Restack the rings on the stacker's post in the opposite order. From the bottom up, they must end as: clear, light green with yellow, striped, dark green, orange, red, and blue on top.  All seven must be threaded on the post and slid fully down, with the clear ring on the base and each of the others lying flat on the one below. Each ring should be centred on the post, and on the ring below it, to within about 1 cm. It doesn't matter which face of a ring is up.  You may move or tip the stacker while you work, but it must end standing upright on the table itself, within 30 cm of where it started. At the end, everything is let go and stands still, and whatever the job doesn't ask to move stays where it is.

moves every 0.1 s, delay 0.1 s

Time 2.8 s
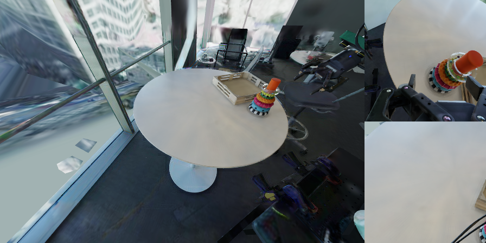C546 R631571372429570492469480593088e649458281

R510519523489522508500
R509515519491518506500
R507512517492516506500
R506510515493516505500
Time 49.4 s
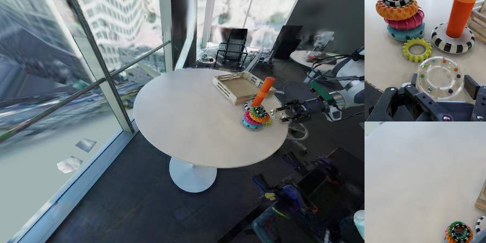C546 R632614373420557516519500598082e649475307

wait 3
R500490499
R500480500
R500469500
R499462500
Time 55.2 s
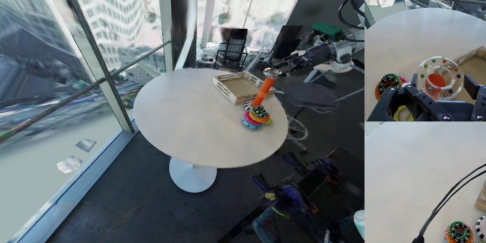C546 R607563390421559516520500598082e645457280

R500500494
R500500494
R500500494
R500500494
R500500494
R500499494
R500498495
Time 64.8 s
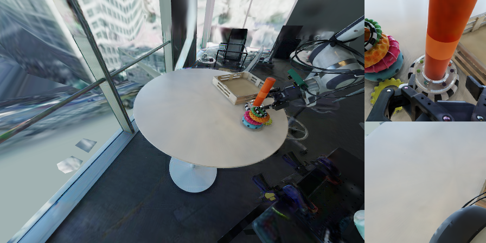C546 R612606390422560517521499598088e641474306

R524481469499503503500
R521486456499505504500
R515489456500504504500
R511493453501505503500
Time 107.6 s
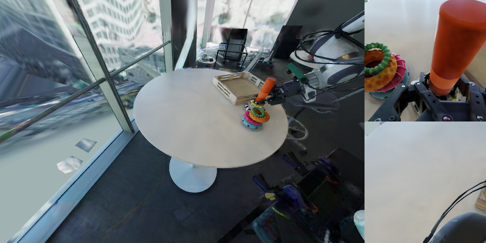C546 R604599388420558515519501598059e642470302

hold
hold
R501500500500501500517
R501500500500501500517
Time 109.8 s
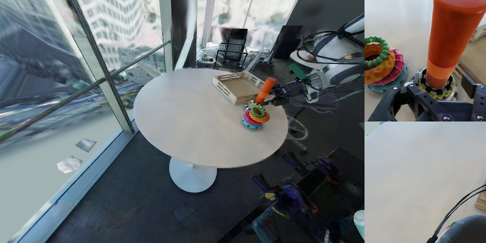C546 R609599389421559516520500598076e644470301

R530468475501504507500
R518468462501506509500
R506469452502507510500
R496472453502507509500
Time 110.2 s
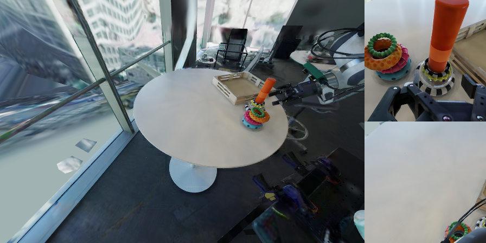C546 R618595383419556520524500597076e648466297

R486474452503507509500
R480476453503507510500
R478478456503507510500
R473480458503507509500
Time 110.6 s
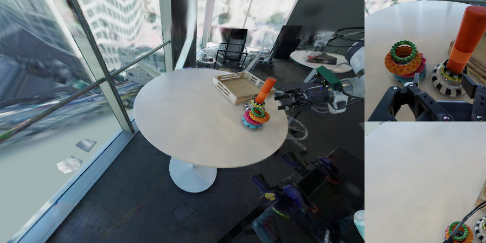C546 R615592371417550526530500595076e649461288

R472482462503507509500
R472483467503507508500
R476484472502506507500
R483485481502504506500
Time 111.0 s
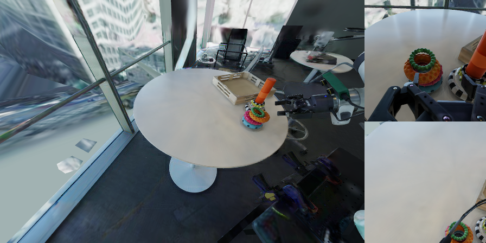C546 R609591360416544532536501593076e648458282

R484486488502504505500
R484488494503504506500
R482489496503504506500
R483491496502503506500
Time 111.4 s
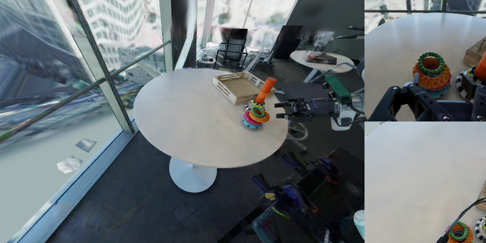C546 R605590356416541536540501592076e648457279

R484492497502503505500
R485492498502503505500
R486493498502503505500
R487494498501503505500
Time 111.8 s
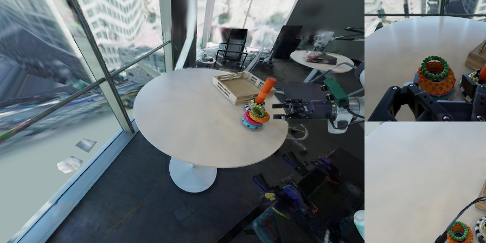C546 R602590355416538538542501591076e647457279

R490494499501502504500
R492494500501502503500
R494494501501501503500
R494493501501501503500
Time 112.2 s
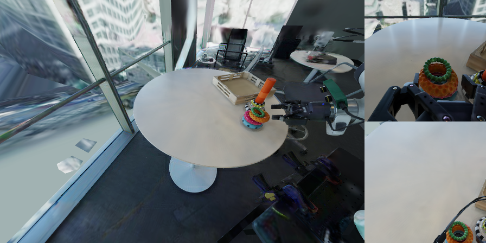C546 R600590355416537539543502590076e646457279

R494493501501501503500
R494493501501501503500
R494493501501501503500
R494493501501501503500
R494493501501501503500
R496495501
R498496500
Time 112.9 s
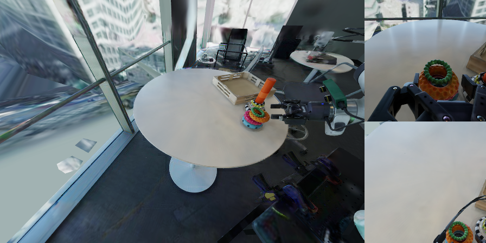C546 R599589355416536540544502590076e646457279

R501497501
R502498501
R502498501
R503498501
R503498501
R503498501
R503498501
R502498501
R502498500
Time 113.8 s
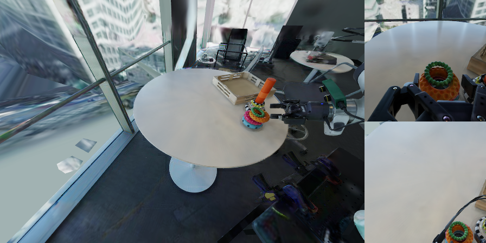C546 R598589355415535540544502590076e646457279

hold
hold
hold
R493502504
R486505507
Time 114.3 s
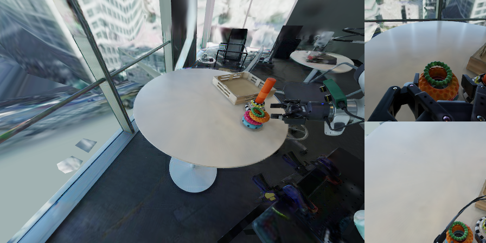C546 R599589355416535541544502590076e646457279

R485506508
R484510509500499499500
R485512511
R486514512
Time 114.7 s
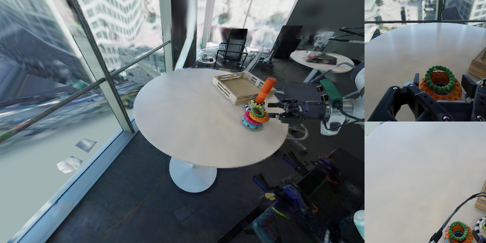C546 R595588356415534541545502590076e645457279

R487515511500499498500
R488515511
R490514510
R490514510499500497500
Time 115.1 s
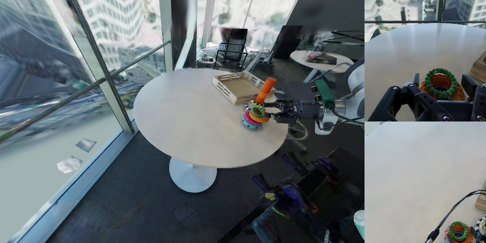C546 R592590357415533542544501590076e643458282

R490514510500500497500
R491513508499500497500
R493513507499499497500
R496512506499499497500
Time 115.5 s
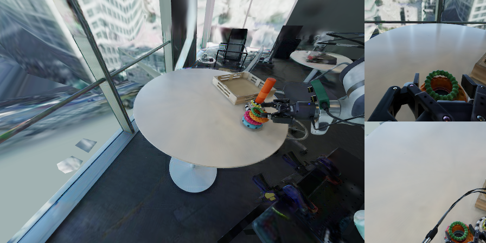C546 R590590358415533542545500589076e642459283

R497511506499499497500
R498511506498500497500
R498510506498500497500
R498510506498500497500
R498510505498499497500
R498510505498499497500
R498510505498499497500
R498510505498499497500
R498511505498499497500
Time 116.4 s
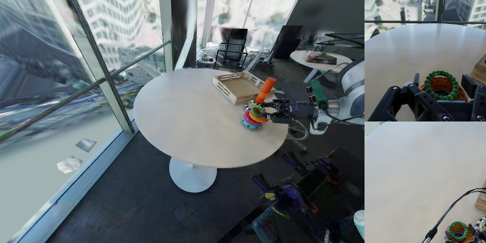C546 R590591359416533542544499590076e642459284

R498510504498500497500
R499508503
R500505502
R500504503
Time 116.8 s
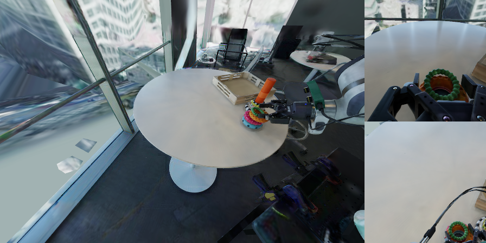C546 R589592359416535541544499590076e642460285

R500503503
R500503503
R500503502
R500503502
R500503502
R500503502
R501503502
R500502502
R501502502
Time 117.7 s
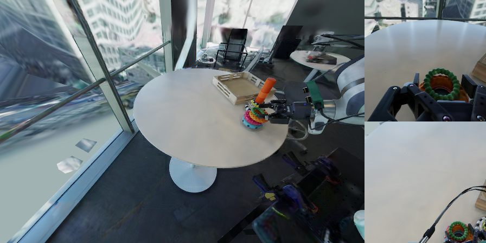C546 R589593360416536541544499590076e642460285

R501501502
R501501502
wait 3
R501501501499500501474
R500501500499500501474
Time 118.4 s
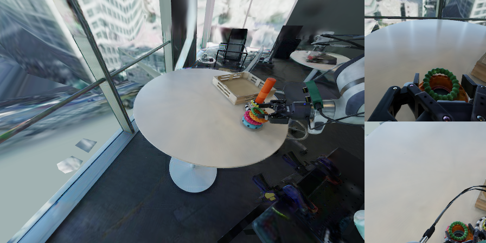C546 R589593360416536541544499590075e642460285

R500500500500500501478
R500500500500500501487
R501501499499500501488
R502503497499500500495
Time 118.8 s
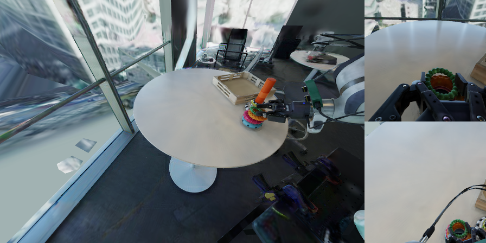C546 R589592361416535541544499590053e641460285

R502503497
R502501498
R502500498
R502500499
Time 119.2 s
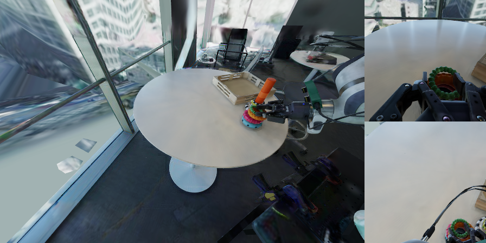C546 R589593360416536541544499590051e641460286

R502500499
R502500499
R502500499
R502500499
R502500499
R502500498
R501500498
R500500498
R500500497
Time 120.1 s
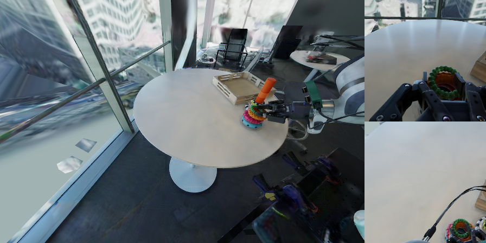C546 R589593361416536542544499590051e642460286

R499500497
R499500497
R499499497
R500499498
R500499498
R500499498
R499499498
R501496497500500500528
R503493496500500500528
R505490495500500500524
R506486494500499500515
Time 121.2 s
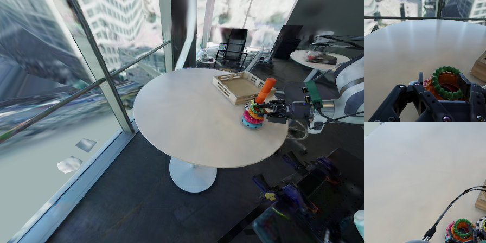C546 R590593361417536542545499589068e642460286

R505486493500499500505
R504487493
R502489493
R501490493
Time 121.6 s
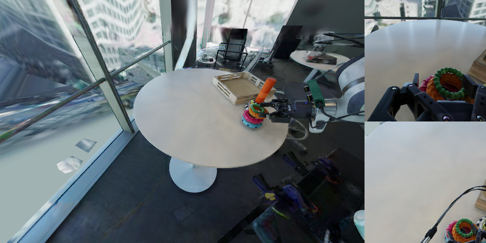C546 R591592361417536542545499590078e642459285

R501491493
R501491494
R501492494
R501492494
R501492494
R501492494
R501492494
R501492495
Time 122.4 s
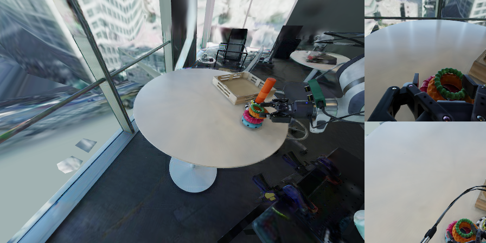C546 R591592360416536541544500590078e642459284

R502493496
R502496498
R501498499
hold
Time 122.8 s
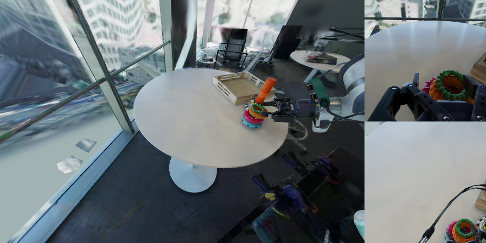C546 R591590359416536541544499590078e643458281

hold
R501502501
R501502501
R501502501
R500502501
R500502501
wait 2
R502501506
R504501512499500499500
R504501517498500498500
R504501521498500497500
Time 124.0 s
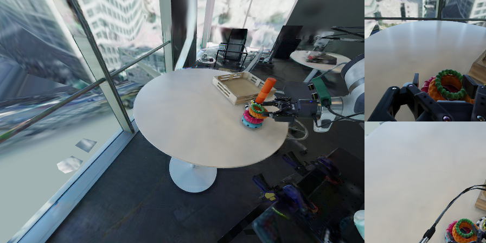C546 R592590360417536541544500590078e643458281

R502501518
R500504515499500497500
R498508512499500497500
R497509510
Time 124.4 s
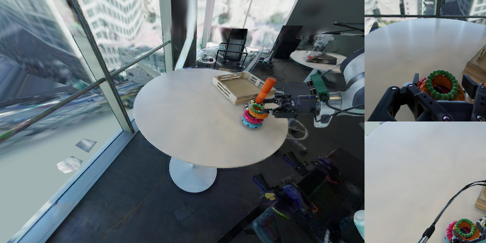C546 R594589363418539541545500589078e643458281

R494511508499499498500
R492513507498499497500
R490516507498499496500
R489517507497499496500
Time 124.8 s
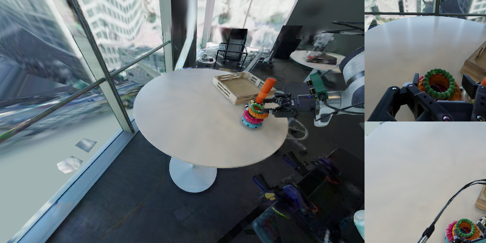C546 R594590364419541542545499589078e643458281

R489515507498499497500
R490513507
R491511506
R492510506
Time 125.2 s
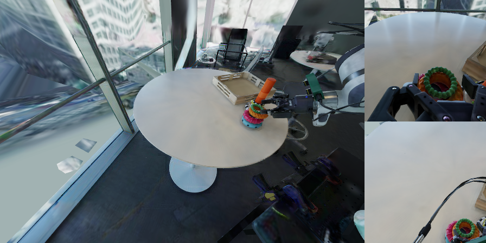C546 R593591365419543540544499590078e642458282

R492509506
R492508506
R492508506
R493508505
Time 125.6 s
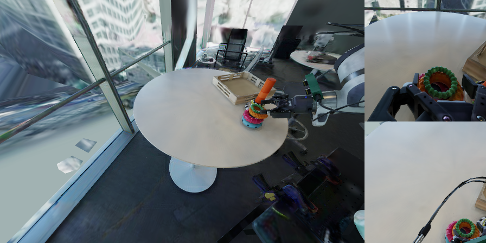C546 R593592365419544540544499590078e642458283

R494507505
R495506505
R495505505
R495505504
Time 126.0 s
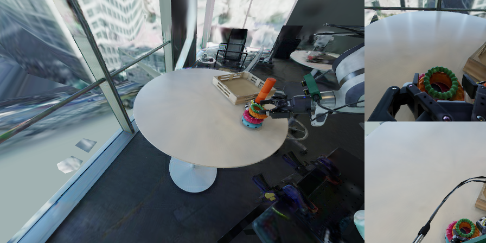C546 R593593365419544540544499590078e642459283

R495505504
R496505504
R496504503
R497504503
R497503503
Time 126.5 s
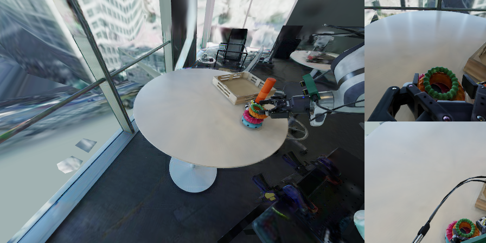C546 R592593365419544540544499590078e641459284

R497503503
R497503503
R497503503
R497503503
R497503502
R498503502
R499502501
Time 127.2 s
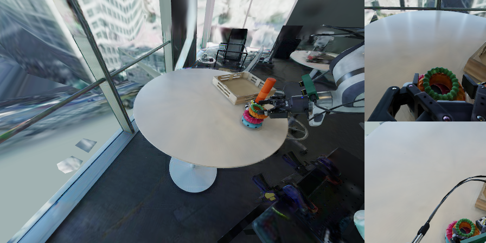C546 R591593366420544540544500590078e641459284

hold
hold
hold
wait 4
R501499500501500500472
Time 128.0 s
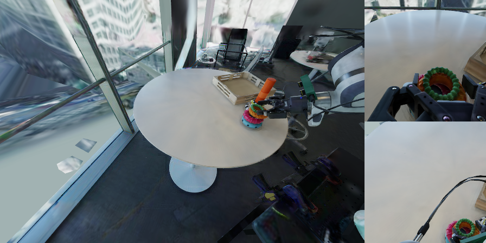C546 R591594366420544540544500590078e641460285

R501499500501500500472
R501499500501500500476
R501499500501500500486
R501499500501499500487
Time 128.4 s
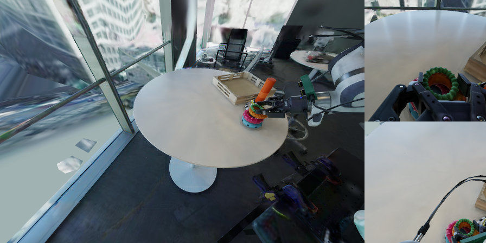C546 R591594366420544540544500590064e641460285

R501499499500499500487
hold
hold
hold
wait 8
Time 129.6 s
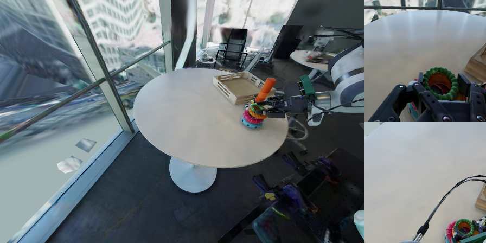C546 R591594366419544539543499590064e641460285

R503492500
R503485499
R503476499
R502470499
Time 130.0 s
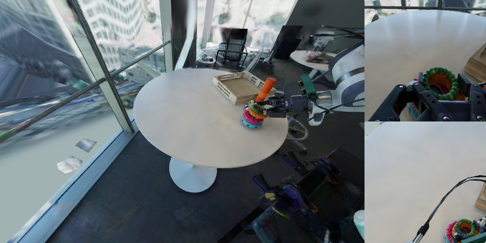C546 R592593366419544539543500590064e641459284

R503465497500499499490
R504463494499497498490
R508458492499495497490
R511455491498495496490
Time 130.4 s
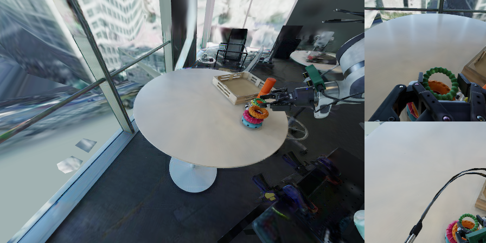C546 R592585368419546536540499591064e643456277

R514452491498495496490
R515451490498495497490
R518449494499495497490
R520449497499495497490
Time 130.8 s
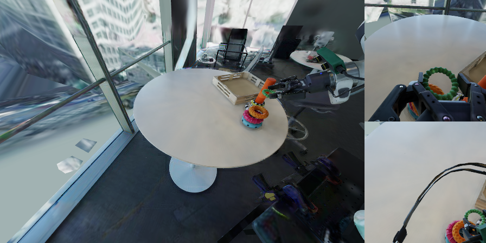C546 R597572367419550530534499594064e646453266

R517460512498495498490
R512471526498494499490
R506484528498494501490
R501497531497494501490
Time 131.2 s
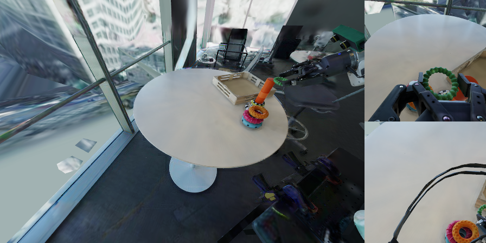C546 R604560372421555527530497595064e648452259

R499507530496494501490
R497511529496494501490
R496511525496494502490
R495509521496494502490
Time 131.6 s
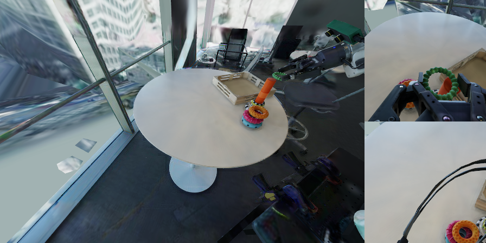C546 R606560380421557524527497596064e648453266

R495507517497495502490
R495505514497495502490
R494504512497496502490
R494503510497496503490
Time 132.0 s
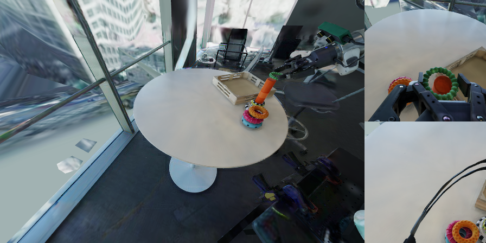C546 R606562385422559521524498597064e647455273

R494503510497496503490
R494504509497495503490
R494503507497496503490
R494502504498497503490
